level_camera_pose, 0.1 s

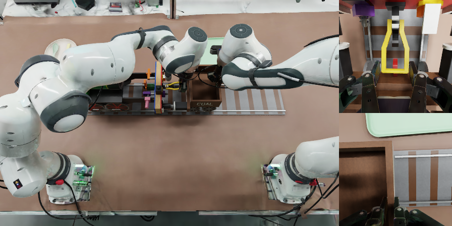R 230 862 476, 1 100 0, 100 -1 0, 12. L 48 882 479, -12 99 -2, 0 2 100, 48. Camera 1039, -1 94 35, 100 1 0
R557715369501600500600499500012 L512720370488599498500502600048

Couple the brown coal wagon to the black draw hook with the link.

L512720369488599498500502600066
